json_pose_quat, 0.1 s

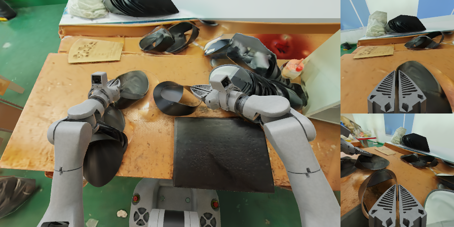R 681 -69 104, 57 58 -58, 73 -68 3, 6. L 726 320 81, 80 11 -59, 5 -99 -11, 8. Camera 334 -4 668, 36 6 -93, 6 -100 -4
{"right": {"position": [0.681, -0.069, 0.104], "rotation": [0.169, -0.812, -0.363, -0.424], "gripper": 0.006}, "left": {"position": [0.726, 0.320, 0.081], "rotation": [0.060, -0.891, 0.001, -0.450], "gripper": 0.008}}

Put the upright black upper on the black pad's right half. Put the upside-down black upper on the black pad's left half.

{"right": {"gripper": 0.000}, "left": {"position": [0.727, 0.321, 0.083], "rotation": [0.061, -0.891, 0.001, -0.450], "gripper": 0.000}}
